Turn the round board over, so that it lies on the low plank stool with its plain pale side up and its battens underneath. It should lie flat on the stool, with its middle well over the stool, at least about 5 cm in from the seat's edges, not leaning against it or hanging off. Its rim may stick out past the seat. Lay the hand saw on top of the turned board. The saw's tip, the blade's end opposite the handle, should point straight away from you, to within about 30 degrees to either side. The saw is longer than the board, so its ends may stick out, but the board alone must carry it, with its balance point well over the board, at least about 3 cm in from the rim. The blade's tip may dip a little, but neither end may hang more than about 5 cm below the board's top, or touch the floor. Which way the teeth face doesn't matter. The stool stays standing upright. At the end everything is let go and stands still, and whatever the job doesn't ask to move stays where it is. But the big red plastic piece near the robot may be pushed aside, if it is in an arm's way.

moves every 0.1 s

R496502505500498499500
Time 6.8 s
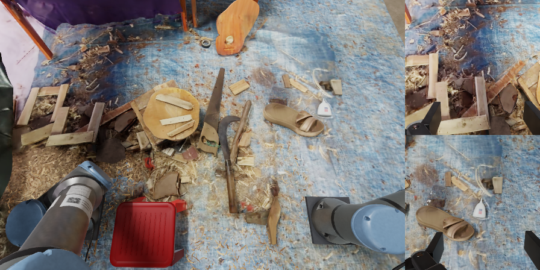C571 R637589322503589545600498499088 L370589326503589545600497499087

R483507517500492497500
R462515536500484495500
R437524551499475492500
R414535560500468489500
R390546560500461486500
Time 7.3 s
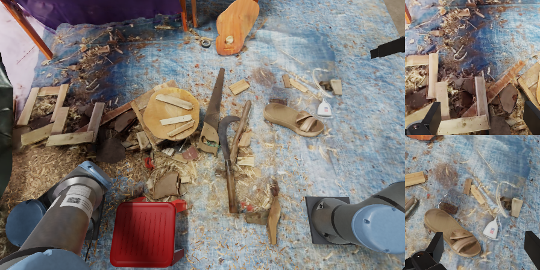C571 R618596338499589545596489525088 L370589326503589545600497499087

R369557553502457485500
R409539530501471490500
R400546518502469489500
R382557507503463488500
R392553505502467489500
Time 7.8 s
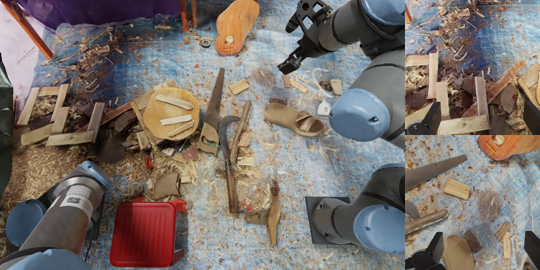C571 R567619353491589545563471572088 L370589326503589545600497499087

R394556489503468489500
R385563472505464488500
R396558473504467489500
R408558461505469490500
R409562449506468490500
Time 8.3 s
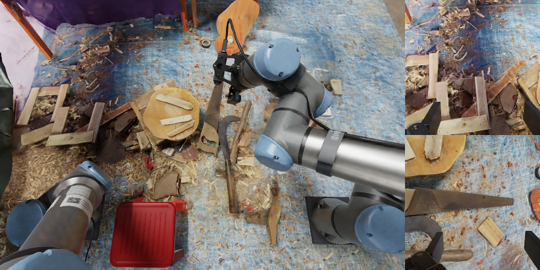C571 R518646341482588543511458590088 L370589326503589545600497499087

R418557452505471491500
R434552450504474492500
R441550446505475493500
R429562429506468491500
R453547444505476493500
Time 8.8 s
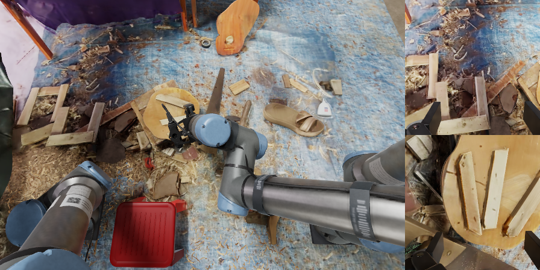C571 R487670318475588541469452582088 L370589326503589545600497499087

R473530464503485496500
R489513484502494499500
R497504496
hold
hold
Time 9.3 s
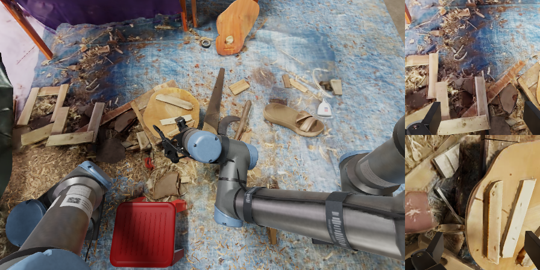C571 R481677309473587541457451576088 L370589326503589545600497499087

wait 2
R498505502500500499490
R497510505500500499490
R495514508500500499491
R496514509
R495514508
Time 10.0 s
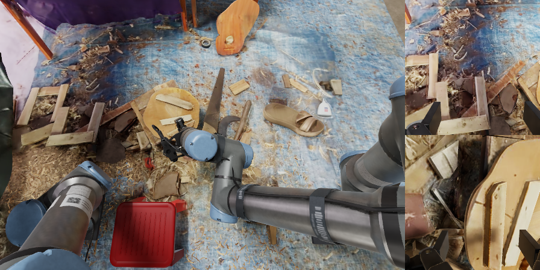C571 R479682311474588541457452576078 L370589326503589545600497499087

R496514508499501500500
R495514508
R497514506
R498515502
R500512500
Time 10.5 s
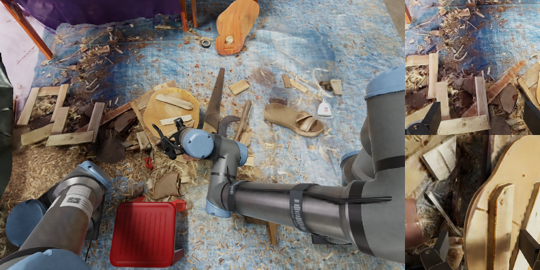C571 R478688313474588540457452577078 L370589326503589545600497499087

R501509499
R502504497
R503503495
R506502491
R507500488
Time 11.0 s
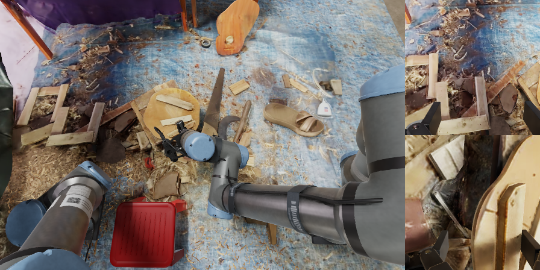C571 R479690311474588540457452577078 L370589326503589545600497499087

R509500485
R508500485
R504498493507502503500
R500496500513503506500
R497495506518504509492
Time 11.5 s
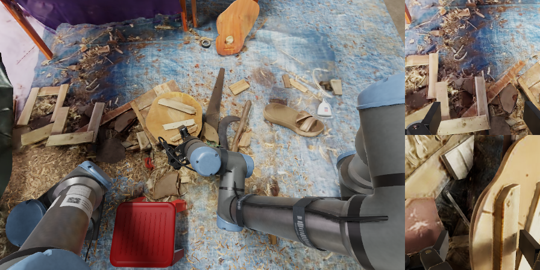C571 R481689308471582550462443573078 L370589326503589545600497499087

R497497506518504509492
R497498506518505509488
R497498506518505509500
R498498506518505509492
R498498506518504508500
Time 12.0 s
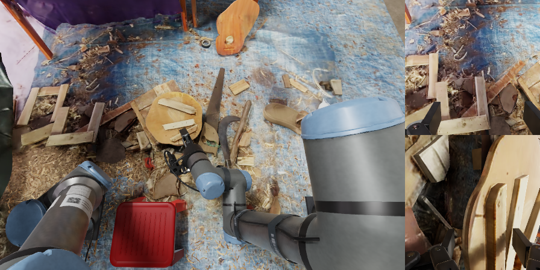C571 R479688311465560572477420555064 L370589326503589545600497499087

R498497506517504508492
R498497506517504508500
R498498503511503506460
R499500501505502503460
R500499500500500500460
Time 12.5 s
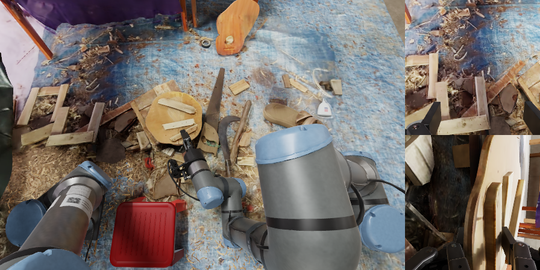C571 R479687313465543583487410541042 L370589326503589545600497499087

R500499500500500500460
R500497500500500500460
R500495499500500500460
R500490499
R500486500
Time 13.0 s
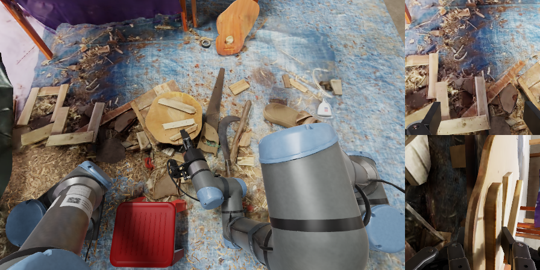C571 R479685312465543583486410541040 L370589326503589545600497499087

R500483500
R500482501
R500482501500500500462
R500482501500500500463
R500484501500500500464
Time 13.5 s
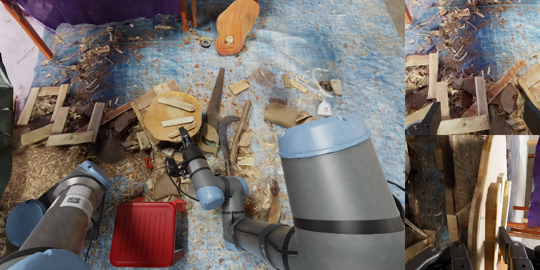C571 R479677313464543583486410540035 L370589326503589545600497499087

R500484502500500500465
R499484503500500500466
R499483504500500500467
R499483504500500500468
R499483504500500500470
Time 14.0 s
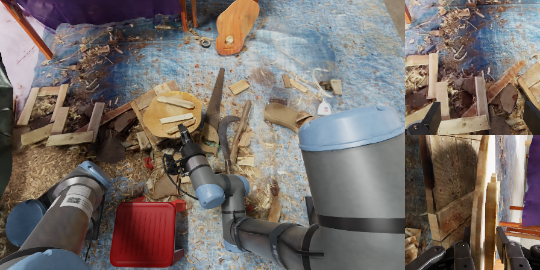C571 R478671314464542583487410540029 L370589326503589545600497499087

R499483504500500500471
R499483504500500500472
R498483504500500500473
R498484502497504506474
R497485500494507513476
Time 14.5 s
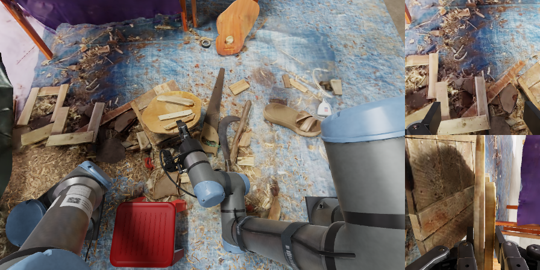C571 R477664315465542583488410541024 L370589326503589545600497499087

R497485499492510519476
R496485498492510519478
R496484498492510519478
R497483499492511520478
R497483499493510520490
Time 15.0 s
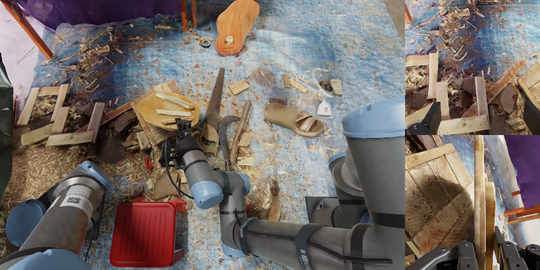C571 R476657315465543583521417551022 L370589326503589545600497499087

R496484499493511520490
R496484499493510519490
R496484499492510519490
R497483499492510519490
R497483498492510520490
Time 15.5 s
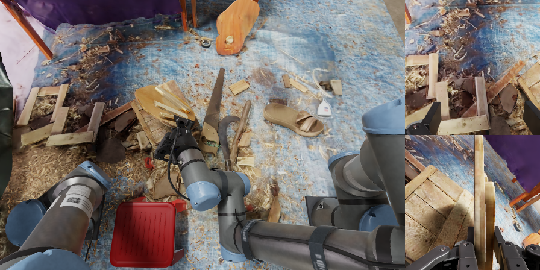C571 R475650314466542584556437554022 L370589326503589545600497499087

R497483498493511520490
R497484498493510520490
R496484499493510519490
R496484499492510519490
R497488499495507512490
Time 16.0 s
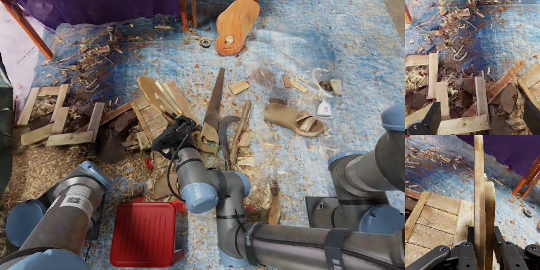C571 R473644313467542584579463549022 L370589326503589545600497499087

R499493500498503506490
hold
hold
hold
hold
R501501500493510519490
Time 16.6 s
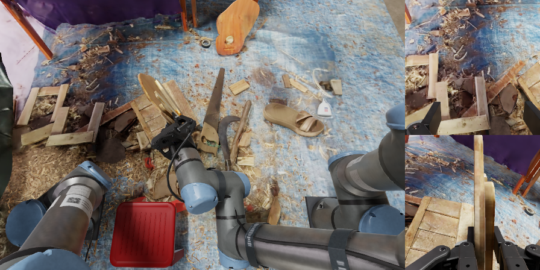C571 R473643313467542585582468548022 L370589326503589545600497499087

R501500500485519538490
R500500500479526552490
R499500500479525552490
R499503500485520540490
R498506500490514529490
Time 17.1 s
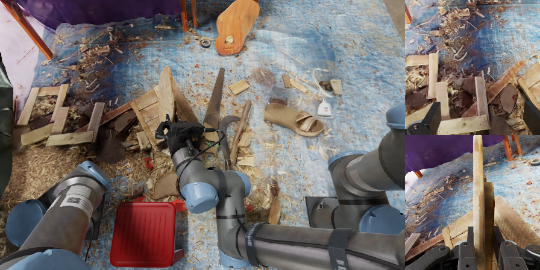C571 R473644313467542585591539516022 L370589326503589545600497499087

R498510499493509518490
R497510499493509518490
R497510499493509518490
R497511499494509519490
R496510499493509519490
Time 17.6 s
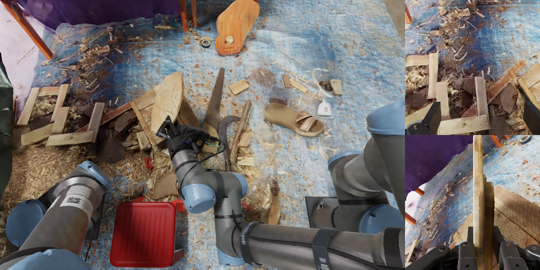C571 R472648313467541585576564498022 L370589326503589545600497499087

R496510499493509519490
R496510499493509518490
R497510499493509518490
R497510499493509518490
R497510499493509519490
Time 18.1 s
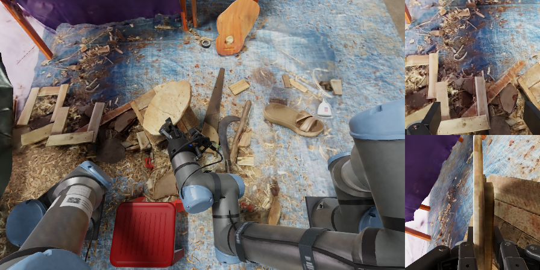C571 R471653313468542585554582481022 L370589326503589545600497499087

R496510499494509519490
R496510499494509519490
R496510499493509519490
R496510499493509519490
R496509499493509519490
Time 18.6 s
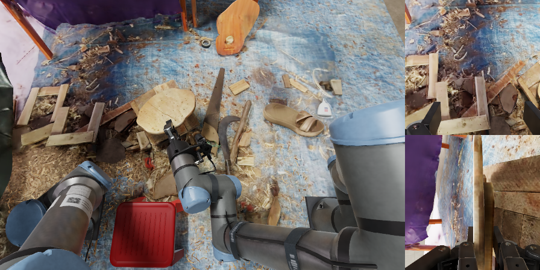C571 R470658313468541585524591466022 L370589326503589545600497499087

R496510499493509518490
R498512497496506512490
R499514495498503505490
R501515494
R502516495
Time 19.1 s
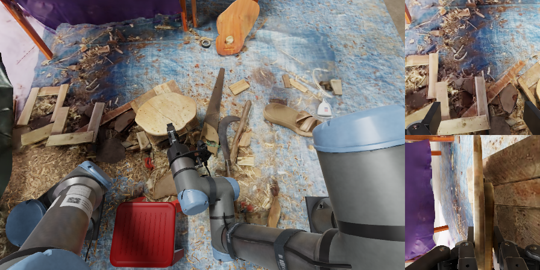C571 R469664311468541586510591460022 L370589326503589545600497499087

R501513496
R501512496
R501514496
R502518495
R502518495
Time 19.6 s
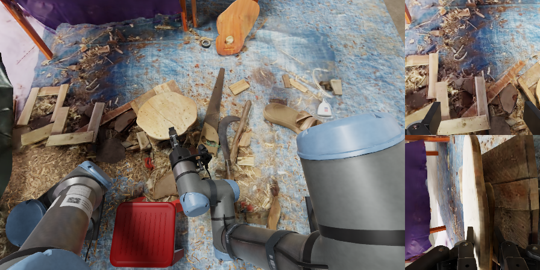C571 R470670310468541586510591460023 L370589326503589545600497499087

R501513496
R501513496
R500514497
R501518496
R500518497
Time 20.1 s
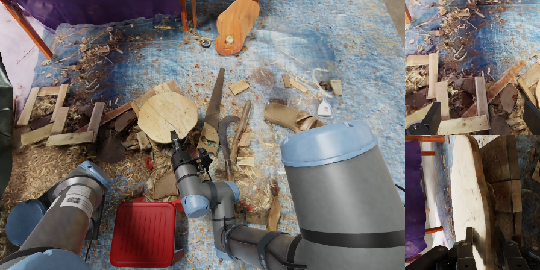C571 R470675309469541586510591460025 L370589326503589545600497499087

R500518496
R500518497
R501517496
R500517497
R500514497
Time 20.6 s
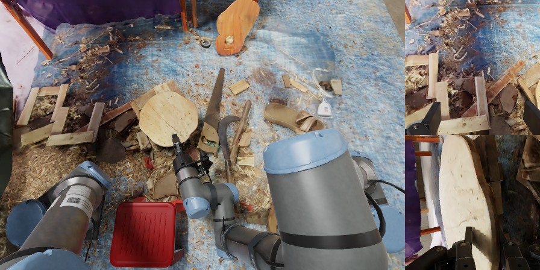C571 R471683307469541586510591460027 L370589326503589545600497499087

R500512498
R500508499500499500509
R499507499500499500508
R499505499500499499528
R500501498500500500524
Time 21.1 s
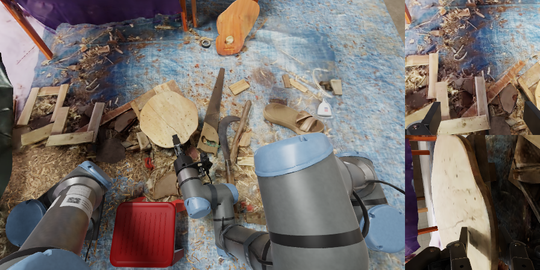C571 R471686307468541586510591461043 L370589326503589545600497499087

R500499497500500500519
R501497495500500500507
R502495491
R504493488
R504492485
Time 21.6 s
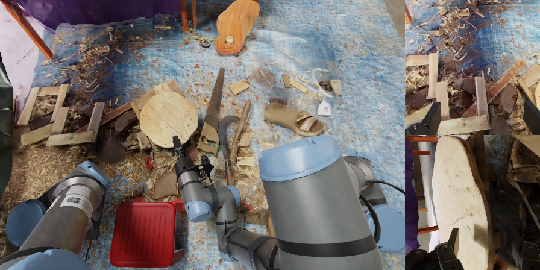C571 R472685305468541586511591461056 L370589326503589545600497499087

R505492485
R505493485
R505492485
R504492485
R503493487
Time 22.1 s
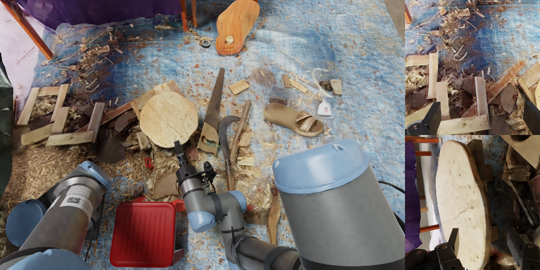C571 R474682298468541586511591461056 L370589326503589545600497499087

R507493493493503501500
R510492498487506501500
R511491500486507501500
R511492500486507500500
R512492500485507500500
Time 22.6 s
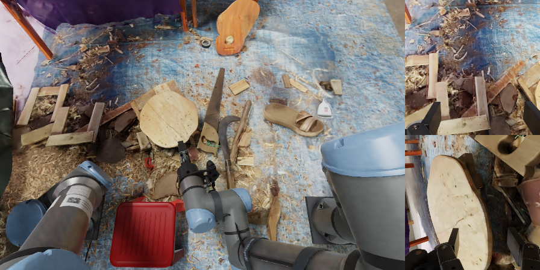C571 R479679296475555580506583445056 L370589326503589545600497499087

R511491500486507500500
R510491500486507501496
R511491500486507501500
R510491500486507501500
R510492499486506500500
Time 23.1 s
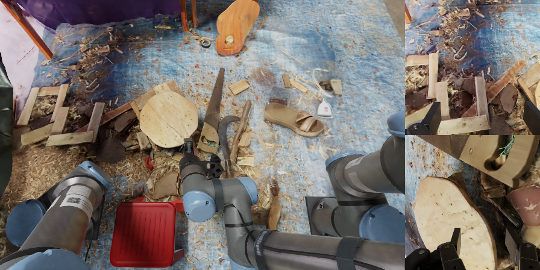C571 R484675296483571568499569427052 L370589326503589545600497499087

R511491499485507500500
R511491500486507500500
R505494500492504501500
R501498500
hold
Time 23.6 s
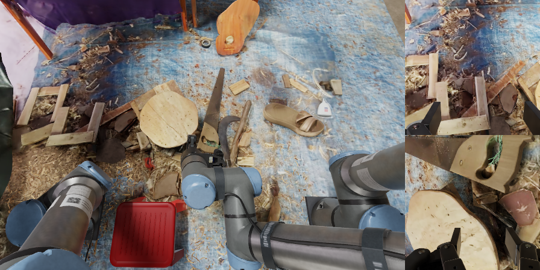C571 R487673296487580558494558419052 L370589326503589545600497499087

hold
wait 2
R502502501498501499500
R508510504492504498500
R516519507484508498500
R522526508477511498500
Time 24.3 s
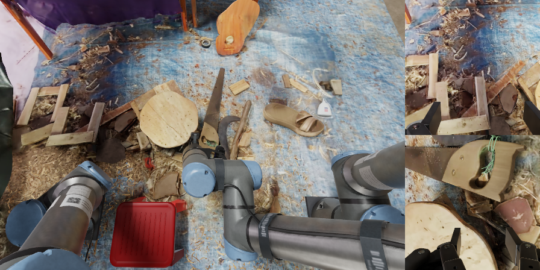C571 R491677298492587548490547413052 L370589326503589545600497499087

R526527506472514498500
R526523503470515499500
R525516501470516500500
R520509499472514502500
R514504499477512502500
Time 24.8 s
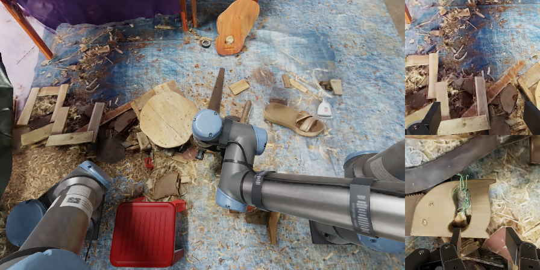C571 R501685299498599510471509405052 L370589326503589545600497499087

R508501499485508502500
R503500500494504500500
hold
hold
hold
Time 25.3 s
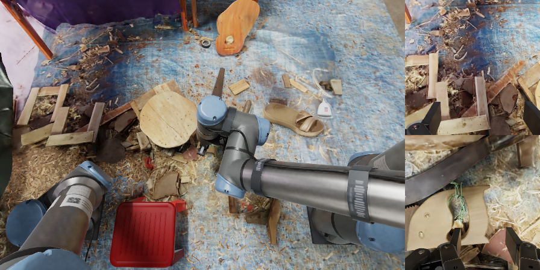C571 R503685299497600498464497407052 L370589326503589545600497499087

hold
R500507499500500502500
R501513499500500504500
R502517499500500505500
R502517501500500505500
R502517501501500505500
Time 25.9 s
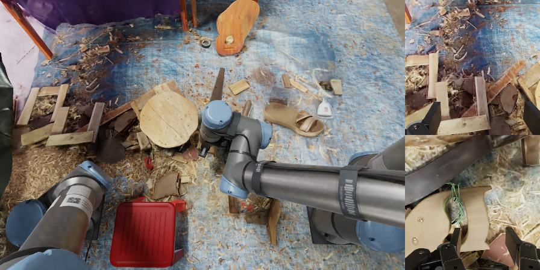C571 R503690298492600498464495407052 L370589326503589545600497499087

R501513501501500503500
R501511500
R500510500
R500513500
R501513500
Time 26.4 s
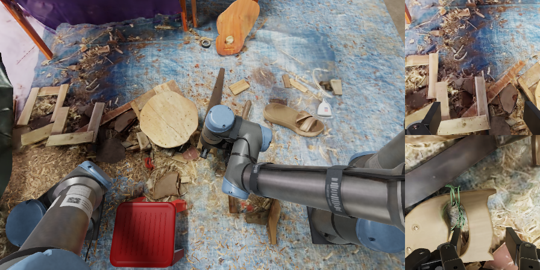C571 R503696299489599499464495407052 L370589326503589545600497499087

R501513500
R501512500
R501509500
R501506500
R500502500500500500460
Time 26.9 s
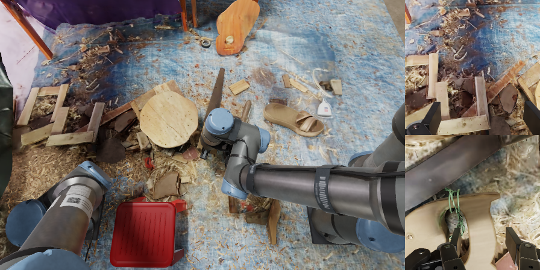C571 R503699299489599499464495407052 L370589326503589545600497499087

R500501500500500500460
R500500500500500500460
R500500500500500500464
R500500500500500500464
R500500500500500500464
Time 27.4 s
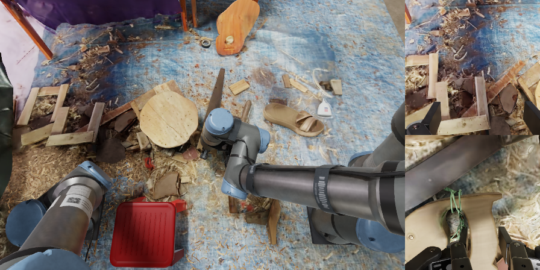C571 R503700299489599499464495407036 L370589326503589545600497499087

R500495500502500500490
R501489500505500499490
R501484500504500499490
R501483500
R501483500
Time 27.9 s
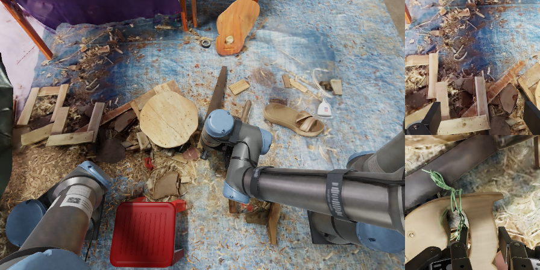C571 R504695298490600502464499407036 L370589326503589545600497499087

R501482500
R500482501
R500482501
R499482501
R500482501
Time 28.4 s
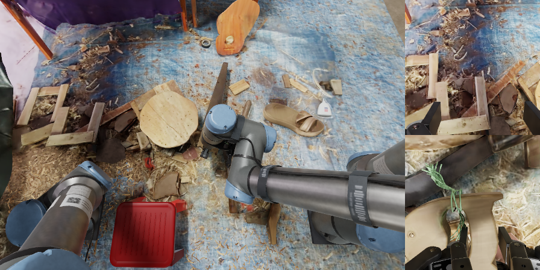C571 R504688298490600502464499407036 L370589326503589545600497499087

R499482501
R500482501500499500490
R499482501501498499490
R500482501501497499490
R499484500
